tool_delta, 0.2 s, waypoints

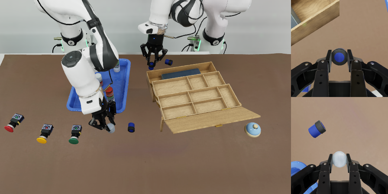R -137 836 449, 28 94 -19, -56 0 -83, 32. L 43 837 811, -11 94 -32, -94 0 33, 30. Camera 873, 1 81 58, 100 -1 0

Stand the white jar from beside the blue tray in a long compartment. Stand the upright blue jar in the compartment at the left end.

R510498479500500500487 L513496472500500500490
